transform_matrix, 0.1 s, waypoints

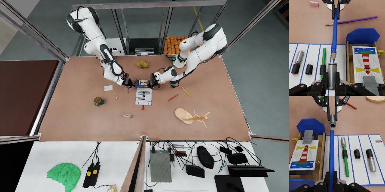R 404 -110 125, 4 72 -70, 100 -6 0, 10. L 414 63 132, -3 -63 -78, -100 4 0, 17. Camera 859 38 1039, -33 -2 -94, 0 100 -2
right matrix: 0.044 0.998 0.041 0.404 0.694 -0.060 0.717 -0.110 0.718 -0.003 -0.696 0.125; gripper: 0.010
left matrix: -0.028 -0.999 -0.025 0.414 -0.776 0.038 -0.629 0.063 0.630 0.002 -0.777 0.132; gripper: 0.017

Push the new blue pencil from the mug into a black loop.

right matrix: 0.041 0.998 0.042 0.404 0.697 -0.059 0.714 -0.110 0.716 0.000 -0.699 0.125; gripper: 0.000
left matrix: -0.026 -0.999 -0.029 0.414 -0.775 0.038 -0.631 0.063 0.632 0.006 -0.775 0.132; gripper: 0.000
